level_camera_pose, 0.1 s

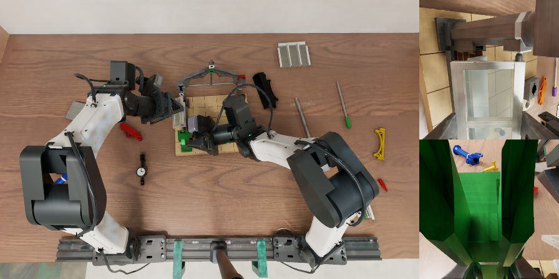R -69 688 236, -95 31 -7, -7 1 100, 22. L -102 682 329, 67 71 22, 72 -69 3, 47. Camera 784, 0 94 33, 100 0 0
R483672309405531493493501600022 L475670332567571522572431503047

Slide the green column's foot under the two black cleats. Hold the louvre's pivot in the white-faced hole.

R483672309405531493493501600000 L475671333567570522571430505003
